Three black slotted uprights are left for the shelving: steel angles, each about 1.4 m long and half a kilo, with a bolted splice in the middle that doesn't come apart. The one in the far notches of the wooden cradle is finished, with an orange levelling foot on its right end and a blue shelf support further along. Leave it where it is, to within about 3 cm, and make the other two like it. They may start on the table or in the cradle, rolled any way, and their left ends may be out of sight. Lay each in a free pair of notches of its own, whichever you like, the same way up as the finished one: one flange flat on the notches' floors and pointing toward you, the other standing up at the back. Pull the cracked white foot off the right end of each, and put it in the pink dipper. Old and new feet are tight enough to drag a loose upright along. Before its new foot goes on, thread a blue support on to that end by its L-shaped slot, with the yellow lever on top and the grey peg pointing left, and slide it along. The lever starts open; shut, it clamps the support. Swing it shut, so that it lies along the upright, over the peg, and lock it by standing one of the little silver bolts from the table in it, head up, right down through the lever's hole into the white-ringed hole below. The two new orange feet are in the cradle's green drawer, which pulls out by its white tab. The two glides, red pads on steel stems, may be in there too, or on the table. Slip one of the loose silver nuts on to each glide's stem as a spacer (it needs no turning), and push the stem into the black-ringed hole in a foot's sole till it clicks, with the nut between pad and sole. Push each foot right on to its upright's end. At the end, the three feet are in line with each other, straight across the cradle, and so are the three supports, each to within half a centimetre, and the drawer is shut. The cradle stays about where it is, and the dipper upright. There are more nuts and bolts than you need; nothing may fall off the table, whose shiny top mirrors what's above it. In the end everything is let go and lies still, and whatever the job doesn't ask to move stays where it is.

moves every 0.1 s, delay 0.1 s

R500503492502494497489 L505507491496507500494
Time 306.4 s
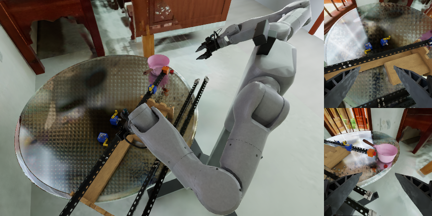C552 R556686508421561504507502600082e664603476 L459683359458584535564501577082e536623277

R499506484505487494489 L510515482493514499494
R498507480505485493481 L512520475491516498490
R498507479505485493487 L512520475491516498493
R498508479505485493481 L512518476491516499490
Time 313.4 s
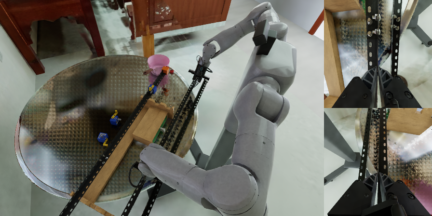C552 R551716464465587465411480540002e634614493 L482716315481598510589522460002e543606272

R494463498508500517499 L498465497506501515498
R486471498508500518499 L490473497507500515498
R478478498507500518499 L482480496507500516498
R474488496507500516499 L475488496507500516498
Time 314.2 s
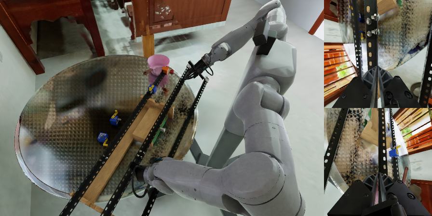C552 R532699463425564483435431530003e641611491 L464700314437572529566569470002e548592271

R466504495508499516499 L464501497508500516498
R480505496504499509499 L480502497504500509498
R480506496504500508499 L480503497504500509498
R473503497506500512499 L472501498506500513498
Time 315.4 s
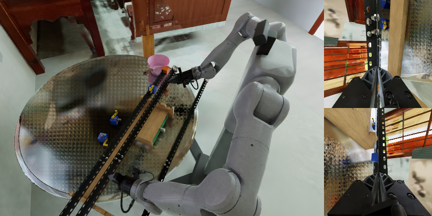C552 R508702461405529492470406514003e617627493 L439702312414533539530594486002e541618274

R499507499502500502499 L500505500501500502498
R499506499 L499504500
R500507499502499502499 L499505500501500502498
R499506499 L499504500502500503498
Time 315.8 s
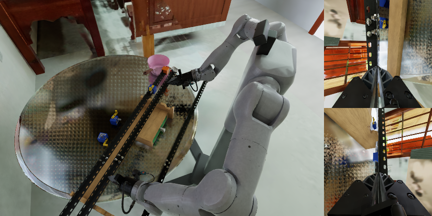C552 R507704461404526493473405513003e615629493 L439705312413530540527595487002e540621274

R500506499501500502499 L500504500
R500503499
R500502499
hold
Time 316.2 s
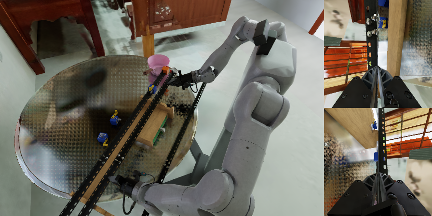C552 R507706460403524493475404512003e614631492 L439706311413528540526596488002e540624275

hold
hold
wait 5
R499504500 L497504502
R499509500 L495509503
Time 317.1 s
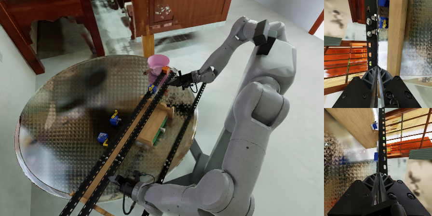C552 R507706460403524493475404512003e614631492 L439706311413528540526596489002e540624275

R499511500 L495511503500500501498
R499511499500500501499 L496510501
R500507499 L497506500500500502498
R501506498500499501499 L499506500501500502498
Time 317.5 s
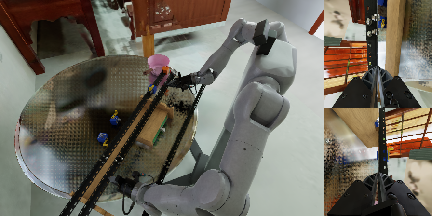C552 R506710461403523494476403511003e612634491 L438710312413526541524596489002e539628277

R501506499501499502499 L499507500
R501506499 L500507500
R501505499500500500514 L500505500
R500504500500500499506 L500505501
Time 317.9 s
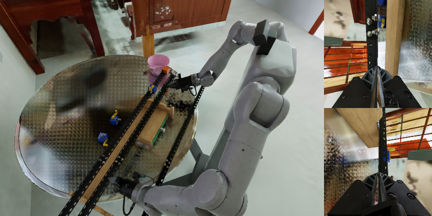C552 R506711461402521493478403510004e611636490 L437711312412524541522597490002e539631278

R501504501500500500512 L500504501501500502498
R501503502500501501509 L500503501501500504498
R501503501501500502517 L500504501503499507498
R501503501501500502511 L500504501504499509498
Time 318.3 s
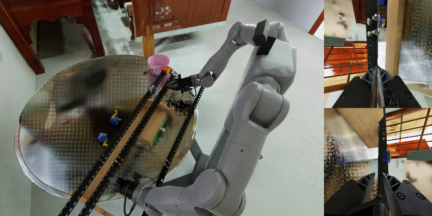C552 R506712460402519493480402509020e610636490 L437712312411519541518598492002e539634280

R501504502501501500506 L501505500505500510498
R501503501 L500505500505500510498
R501502501 L500505499503499507498
L500505499501499505498
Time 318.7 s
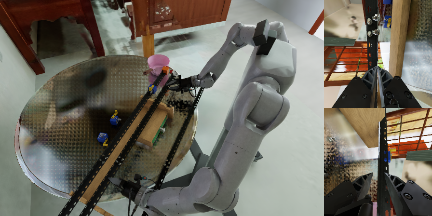C552 R506713460402518493481402508028e610637489 L437712313409503542503600500002e539643285

L500504499
L500504499
L500504499
L500504499
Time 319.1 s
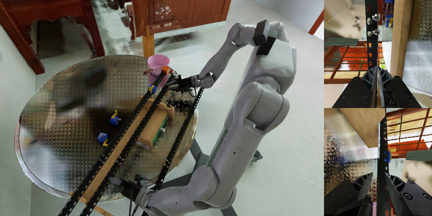C552 R506713460402518493481402508028e610637489 L437712313409499542499600501002e539646287

L500504499
L500504499
L501504499
L501504499
L501504499
L501504499
L501504499
L501504499
L501504499
R515497502 L501504499
R529494503499499499500 L501504499
R529496504 L501504499
R518495511495499494505 L501504499
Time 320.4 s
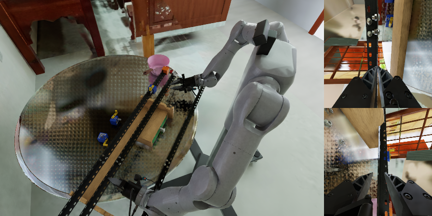C552 R513712461402520493480402509028e614634491 L437712313409499542499600501002e539646287

R511493516491497489505 L501504499
R506488524490497488509 L501504499
R504487527489497488506 L501504499
R503487526489496488509 L501504499
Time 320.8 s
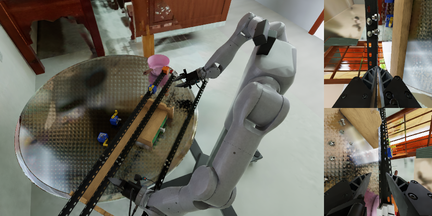C552 R519711467407535485463410521037e622626493 L437712313409499542499600501002e539646287

R502486527490496488506 L501504499
R501487527491497487508 L501504499
R501488526491498487505 L501504499
R500488524492498487506 L501504499
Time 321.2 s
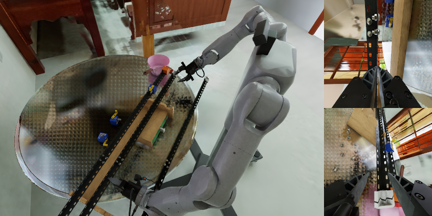C552 R521708475418550472443425532047e627618494 L437712313409499542499600501002e539646287

R500489523492498486500 L501504499
R499489521493498486500 L501504499
R498490520493498486500 L501504499
R497491517494499486500 L501504499
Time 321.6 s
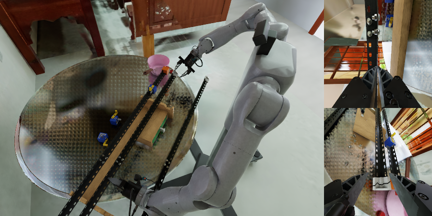C552 R523706483433564463426445539052e626616495 L437712313409499542499600501002e539646287

R497492517495499485500 L501504499
R497493515495499484500 L501504499
R496493514495499484500 L501504499
R494495508498499492500 L501504499
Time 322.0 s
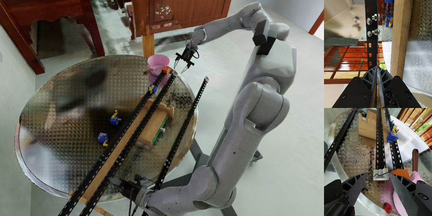C552 R525704489451575455415469542052e619615495 L437712313409499542499600501002e539646287

R494496508499500493500 L501504499
R499498507497500489500 L501504499
R497496508497499490500 L501504499
R496497505499499495500 L501504499
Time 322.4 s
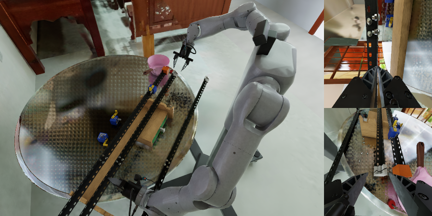C552 R525703492463579451411484542052e612615495 L437712313409499542499600501002e539646287

R496498505500500496500 L501504499
R499498504499500494500 L501504499
R498498505498500493500 L501504499
R498498505498499493500 L501504499
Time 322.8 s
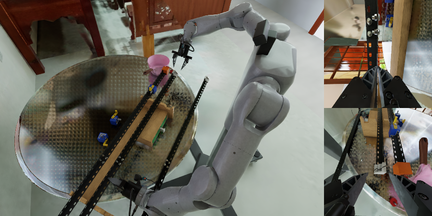C552 R525702493470581450410493542052e606616495 L437712313409499542499600501002e539646287

R498499505499499493500 L501504499
R497500503499500497500 L501504499
R497500501 L501504499
L501504499
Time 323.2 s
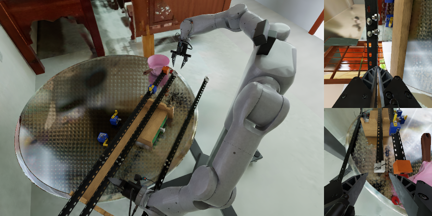C552 R525702495476582448409500542052e601616494 L437712313409499542499600501002e539646287

L501504499
L501504499
L501504499
L501504499
L501504499
L501504499
L501504499
L501504499
L501504499
L501504499
L501504499
L501504499
L501504499
L501504499
R496508495 L501502498
R493515490 L500501498
R496512491 L500501498
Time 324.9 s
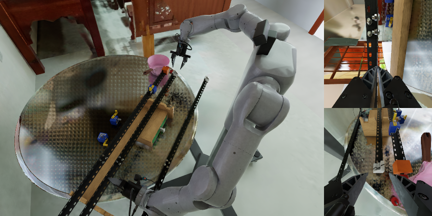C552 R523703494475582448409499542052e600617494 L437712313409499542499600501002e539646287

R498511492 L500501497
R497512493 L500502497
R498513492 L500502496
R500508496 L500502497
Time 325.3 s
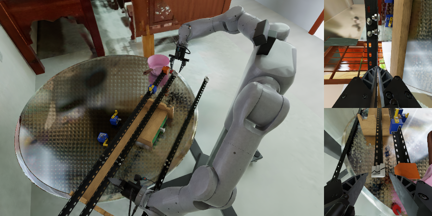C552 R522708491475582448409499542052e598619493 L437712312409499542500600501002e539646287

R500506497 L500502497
R499506497 L500503498
R500507495 L500503498
R500506496 L501503498
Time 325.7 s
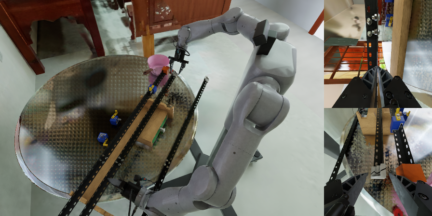C552 R521710489475582448409500542052e597620492 L437712312409499542499600501002e539646287

R500506496 L501504498
R500505496 L501504498
R500505497 L501504498
R500504498 L501504498
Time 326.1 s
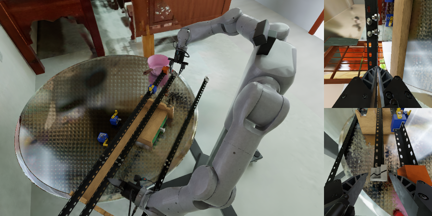C552 R521712488475582448409500542052e596621492 L437712312409499542499600501002e539647288

R500503499 L501504498
L501504498
R501501500500500499460 L501504498
R501501499500500499460 L501504498
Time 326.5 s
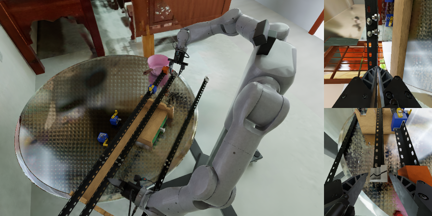C552 R520713488476582448409500542045e596621492 L437712312409499542499600501002e539647288

R501501499500500500463 L501504498
R500500500501501500467 L501504499
R500500500500501500467 L501504499
R500500500500500500467 L501504498
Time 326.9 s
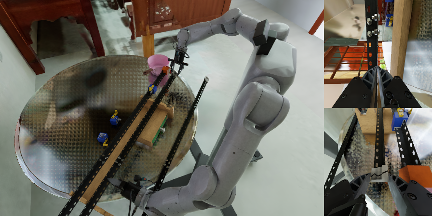C552 R521713487476582448409500542034e596621492 L437712312409499542499600501002e539647288

L501504498
L501504498
L501504498
L501504499
L501504499
L501504498
L501504498
L501504498
L501504499
L501504499
L501504498
L501504498
L501504499
R502500505 L501504498
R504500509 L501504498
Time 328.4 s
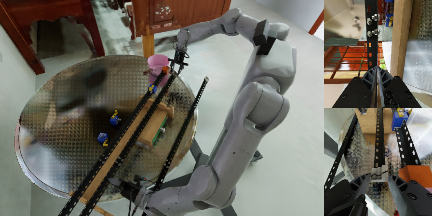C552 R521713488476582448409500542034e596621492 L437712312409499542499600501002e539647288

R506500514 L501504499
R507500515 L501504498
R506500513 L501504498
R505500509 L501504499
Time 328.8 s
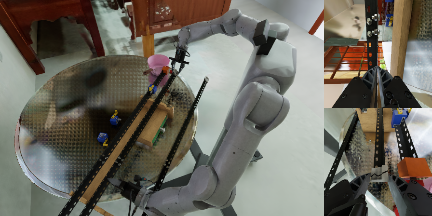C552 R523713492476582448409500542034e595622492 L437712312409499542499600501002e539647288

R504500507 L501504498
R503499505 L501504498
R503499504 L501504499
R502499504 L501504499
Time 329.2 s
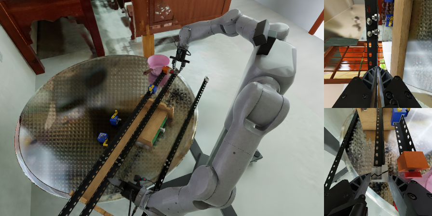C552 R524713495476582448409500542034e595622492 L437712312409499542499600501002e539647288

R502500504 L501504498
R502499504 L501504498
R502499502 L501504499
L501504498
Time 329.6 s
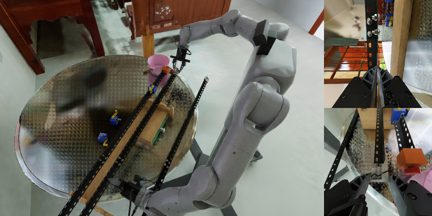C552 R525713497476582448409500542034e595622491 L437712312409499542499600501002e539647288

L501504498
L501504499
L501504498
L501504498
L501504499
L501504498
L501504498
L501504499
L501504498
L501504498
L501504499
R498489505500504499490 L501504499
R496479511501509499490 L501504498
R492481517502514500490 L501504498
R491490519503517500490 L501504498
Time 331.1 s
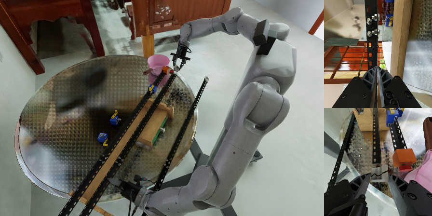C552 R524709499473583451413501550034e598620493 L437712312409499542499600501002e539647288

R491495518503519499490 L501504498
R490495517502519499490 L501504499
R490495517502518499490 L501504499
R490495518503518498490 L501504498
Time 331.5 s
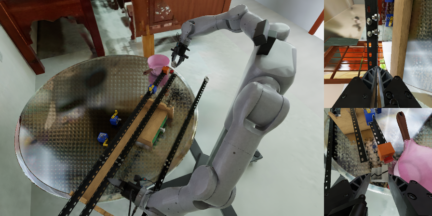C552 R520707507462585463430500572034e603618494 L437712312409499542499600501002e539647288

R490495518503518498490 L501504498
R490494517502518499490 L501504498
R490495516502518499490 L501504499
R489496515502518499490 L501504499
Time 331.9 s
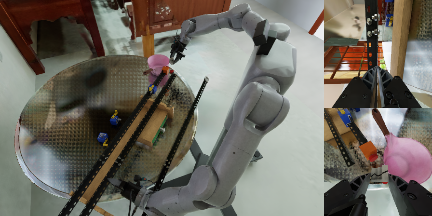C552 R516705514456587477452499588034e605616495 L437712312409499542499600501002e539647288

R488497513501518499490 L501504498
R487498511501518500490 L501504498
R486500509501518500490 L501504499
R486502506500518499490 L501504498
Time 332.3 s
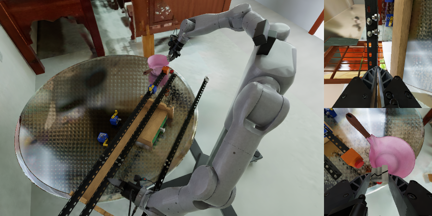C552 R510704520452587492478497598034e605617495 L437712312409499542499600501002e539647288

R485503504500517499490 L501504498
R483503502500517500490 L501504499
R482504501499518501490 L501504498
R481505499499517501490 L501504498
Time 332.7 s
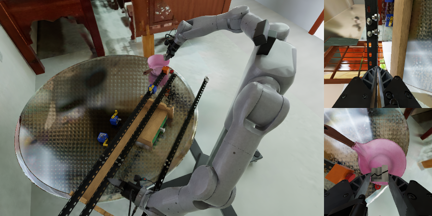C552 R504704523451587505506497600034e603619494 L437712312409499542499600501002e539647288

R481506498499517500490 L501504499
R481505499499518500490 L501504498
R482509499499515500490 L501504498
R483513499499512500490 L501504498
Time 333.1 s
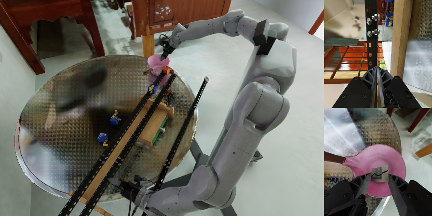C552 R497706524453587517532499595034e597623492 L437712312409499542499600501002e539647288

R486520500500508500490 L501504499
R488526500500504500490 L501504499
R492529501 L501504498
R494527501 L501504498
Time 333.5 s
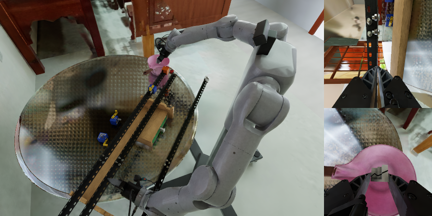C552 R491714525454586521542500591034e590628488 L437712312409499542499600501002e539647288

R496522501 L501504498
R498513500 L501504498
R498510500 L501504499
R498511501 L501504498
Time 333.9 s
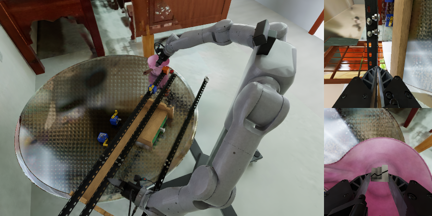C552 R490721526455587521542500591034e584632484 L437712312409499542499600501002e539647288

R498512500 L501504498
R498510500 L501504499
R498507500 L501504498
R499506500 L501504498
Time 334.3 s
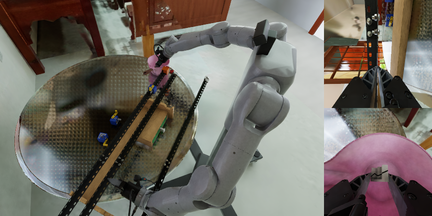C552 R489724526455587521542500591034e581634481 L437712312409499542499600501002e539647288

R499506500 L501504498
R499506500 L501504498
R499506500 L501504499
R500505500 L501504498
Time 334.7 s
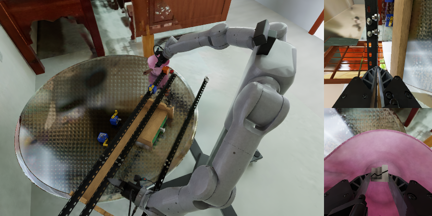C552 R488726526455587521542500591034e579635480 L437712312409499542499600501002e539647288

R500503500 L501504498
L501504498
R500501500500500500514 L501504498
R501501500500500500513 L501504498
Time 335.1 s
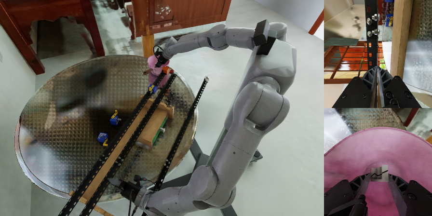C552 R488727526455587521542500591035e578636479 L437712312409499542499600501002e539647288

R501500500500500500511 L501504498
L501504499
L501504498
L501504498
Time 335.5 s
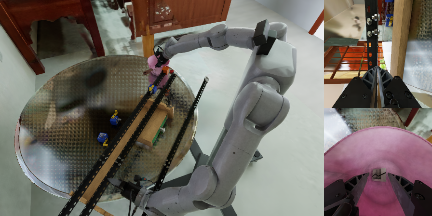C552 R488727526455587521542500591046e578636479 L437712312409499542499600501002e539647288

L501504499
L501504499
L501504498
L501504498
L501504498
L501504498
L501504498
L501504498
L501504499
L501504498
L501504498
L501504498
L501504498
L501504499
L501504498499500499514
L501503498499500499509
L501502499499500499516
L501500500500500500510
L513499494500500500510
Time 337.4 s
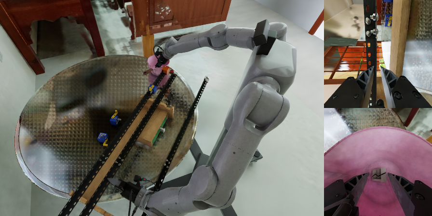C552 R488727526455587521542500591046e578636479 L437713312409500542500600500018e539646287

L524499488500500500505
L523497491502501495507
L517493498505501490505
L507485507509502487511
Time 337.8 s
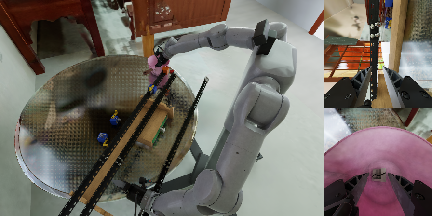C552 R488727526455587521542500591046e578636479 L444711309409502542504600503028e541641282

L499482512511502485508
L495479514511502485512
L494477516511502486508
L493479518511501486510
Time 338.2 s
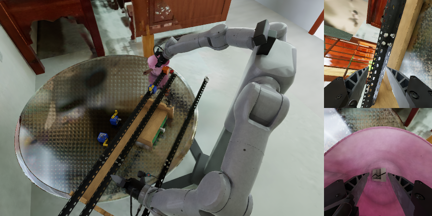C552 R488727526455587521542500591046e578636479 L444705314412516545527595519042e541628276

L492481519510499486507
L491483522510498487508
L491485525510497487505
L490489528509495487505
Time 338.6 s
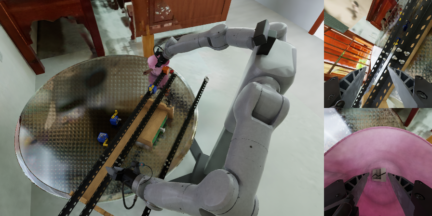C552 R488727526455587521542500591046e578636479 L441699322416527547545583533053e541620274

L489489530508493487500
L489492534508492487500
L489494537507491487500
L494496525505495492500
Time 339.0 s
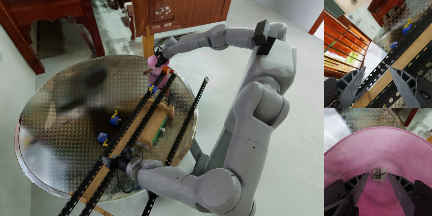C552 R488727526455587521542500591046e578636479 L436697333418540540556568548057e539620275

L493496526505495493500
L491501528505490488500
L494496527505494493500
L493497526505494493500
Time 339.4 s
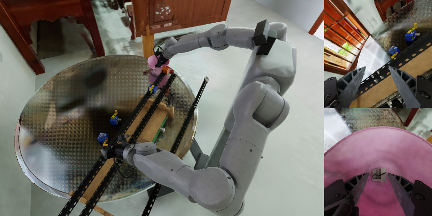C552 R488727526455587521542500591046e578636479 L433697343420549535559556558057e536625278

L491505526505490488500
L489503535507489488500
L489505532507488487500
L490508529507488487500
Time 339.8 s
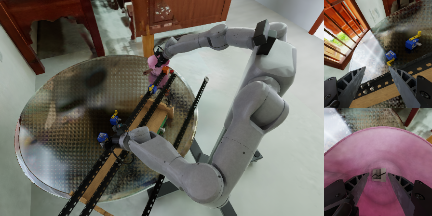C552 R488727526455587521542500591046e578636479 L430700354425560527558541570057e531633285

L489509526507487488500
L490513523506487488500
L491515522506487488500
L491517520506486488500
